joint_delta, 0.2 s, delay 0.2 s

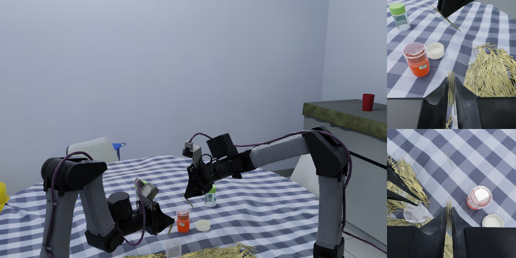R joints 44 93 68 -3 -11 -8, 324 -20 176, 49 74 -46, 84 -54 3, 6. L joints -41 104 26 80 21 -1, 284 43 110, 47 -88 4, -88 -47 -1, 8. Camera -832 165 676, 96 -17 -23, -18 -98 0

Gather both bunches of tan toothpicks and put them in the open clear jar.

R500500500500500500494 L483517497556533509495
